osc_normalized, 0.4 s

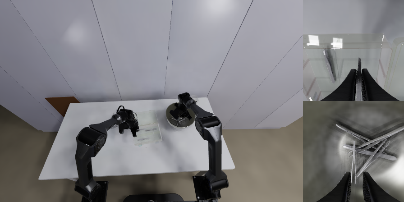R 437 -241 60, 0 -11 -99, 86 51 -6, 15. L 345 89 61, 1 -23 -97, 99 13 -2, 6. Camera -85 -7 913, 62 -1 -78, -4 -100 -1

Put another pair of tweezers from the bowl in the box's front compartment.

[0.000, 0.000, 0.000, 0.000, 0.000, 0.000, 0.74, 0.003, 0.002, -0.006, 0.000, 0.000, 0.000, 1.00]
